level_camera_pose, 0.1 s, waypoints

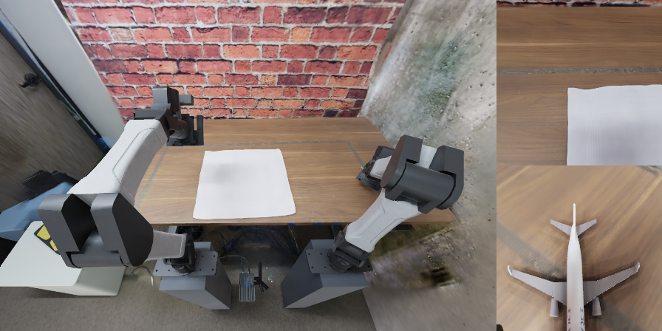R 522 619 460, 58 67 47, 63 -1 -77, 40. L -216 408 491, 0 66 75, 100 0 0, 74. Camera 633, -1 73 68, 100 2 0
R630655365558567547563499423040 L446602373500566575600500500074

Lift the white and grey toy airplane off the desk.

R632653369557565550566500425040
